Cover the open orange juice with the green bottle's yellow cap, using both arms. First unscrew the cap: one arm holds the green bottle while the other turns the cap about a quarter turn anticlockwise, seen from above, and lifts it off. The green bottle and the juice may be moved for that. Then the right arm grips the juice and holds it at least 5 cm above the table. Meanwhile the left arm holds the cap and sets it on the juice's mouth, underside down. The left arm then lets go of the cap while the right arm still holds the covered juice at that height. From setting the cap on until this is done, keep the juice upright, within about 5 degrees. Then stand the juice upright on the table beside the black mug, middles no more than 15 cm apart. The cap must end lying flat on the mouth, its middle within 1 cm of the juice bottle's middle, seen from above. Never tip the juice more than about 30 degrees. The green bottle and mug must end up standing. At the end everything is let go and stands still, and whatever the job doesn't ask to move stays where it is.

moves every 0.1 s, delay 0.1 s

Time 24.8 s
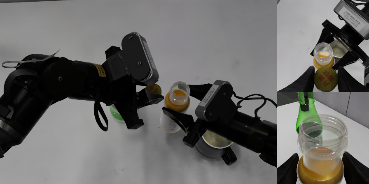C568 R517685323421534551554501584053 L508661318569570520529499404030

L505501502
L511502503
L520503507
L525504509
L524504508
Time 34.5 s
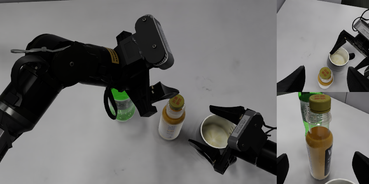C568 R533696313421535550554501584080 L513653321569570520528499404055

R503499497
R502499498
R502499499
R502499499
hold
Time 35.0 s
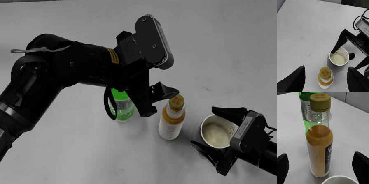C568 R534696312421535550554501584080 L513653321569570520528499404055

hold
hold
hold
hold
hold
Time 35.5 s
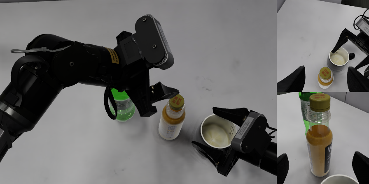C568 R534696312421535550554501584080 L513653321569570520528499404055

hold
hold
hold
hold
hold
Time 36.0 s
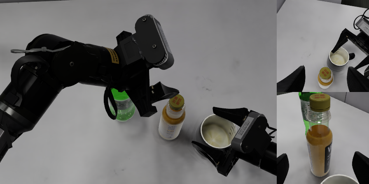C568 R534696312421535550554501584080 L513653321569570520528499404055

hold
hold
hold
hold
hold
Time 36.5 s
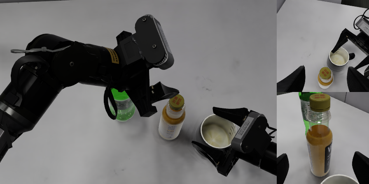C568 R534696312421535550554501584080 L513653321569570520528499404055

done
